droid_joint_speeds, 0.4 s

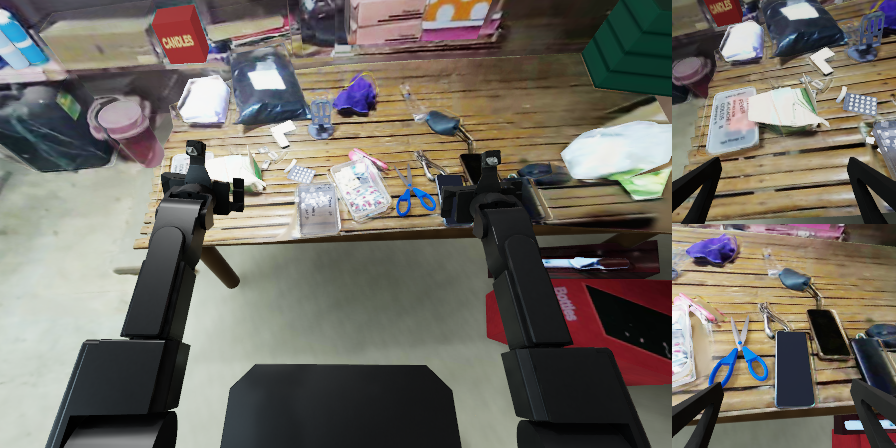R joints -6 9 1 -86 0 -1 35, 608 -269 187, 84 -9 -53, -1 -99 16, 99. L joints 7 -10 0 87 1 0 -36, 613 279 198, 84 9 -53, 2 -99 -15, 100. Torso joints 122. Base. Camera 219 21 700, 51 0 -86, 1 -100 1

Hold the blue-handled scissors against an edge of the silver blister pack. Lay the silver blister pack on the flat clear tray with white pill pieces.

[0.00, 0.00, 0.00, 0.00, 0.00, 0.00, 0.00, 0.01, 0.00, 0.00, 0.00, 0.00, 0.00, 0.00, 0.00, 0.01, 0.000, 0.051, -0.005, -0.017]
